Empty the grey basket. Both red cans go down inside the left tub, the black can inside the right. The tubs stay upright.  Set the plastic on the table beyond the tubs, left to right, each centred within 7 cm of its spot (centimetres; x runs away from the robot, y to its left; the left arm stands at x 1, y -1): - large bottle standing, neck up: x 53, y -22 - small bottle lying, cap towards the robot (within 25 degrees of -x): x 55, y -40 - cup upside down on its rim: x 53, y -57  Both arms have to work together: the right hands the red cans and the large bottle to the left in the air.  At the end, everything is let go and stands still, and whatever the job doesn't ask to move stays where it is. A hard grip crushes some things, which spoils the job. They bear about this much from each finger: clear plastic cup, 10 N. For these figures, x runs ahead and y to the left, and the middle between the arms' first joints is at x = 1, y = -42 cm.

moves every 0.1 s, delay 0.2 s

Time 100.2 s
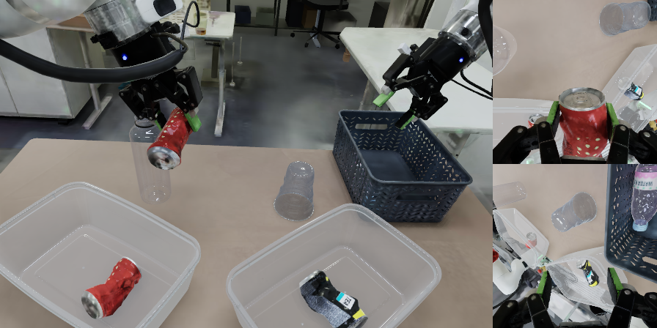C538 R577582401441576474579561500070e605509302 L476580373539592495588461473053e398504270

R513513499497498494500 L472510483503504508490
R512513499498498495500 L472511482502505508490
R511515499498498496500 L472512484502505508490
R510516499498498496500 L472513486502504508490
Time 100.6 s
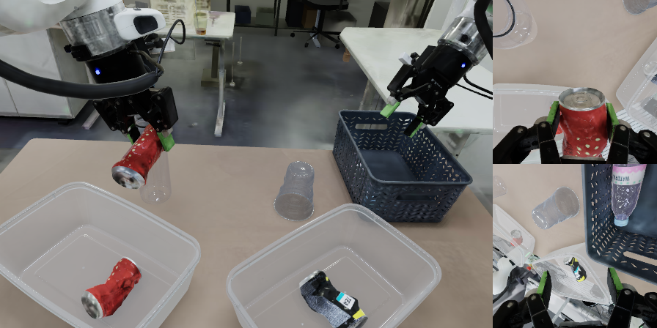C538 R582588400449580469584554501070e604510305 L463586365527596495590473465053e392505262

R509517500498498496500 L472513486503504508490
R508518500498498497500 L471514487502505508490
R506518501499498497500 L471514488502505508490
R505518501 L472515489502504508490
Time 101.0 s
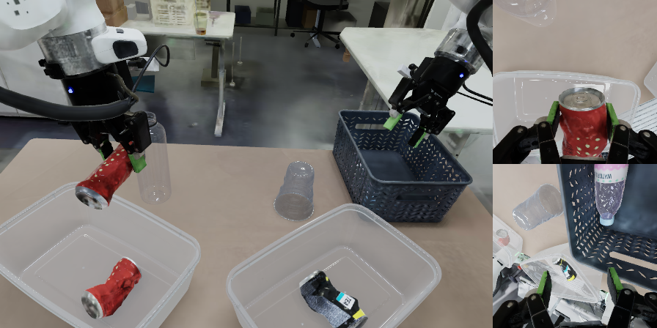C538 R585594399453581465586550502070e603511308 L453591360517598496590483459053e389506256

R502511501 L483508493502502504490
R501510500499500499500 L485507494502502503490
R501510501 L484507495501503504490
R501513501 L482510493501502505490
